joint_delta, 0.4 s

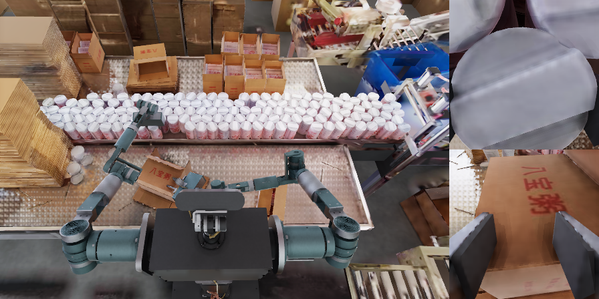R joints -31 98 -9 -85 1 40 68, 364 202 165, 45 79 -41, 87 -50 0, 40. L joints -146 -92 120 -37 -18 76 -20, 741 348 123, 26 0 -97, 0 -100 0, 61. Camera -179 -14 1314, 54 -3 -84, -2 -100 2

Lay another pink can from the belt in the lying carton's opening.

R505504498502519509496499 L500501500496500501500459
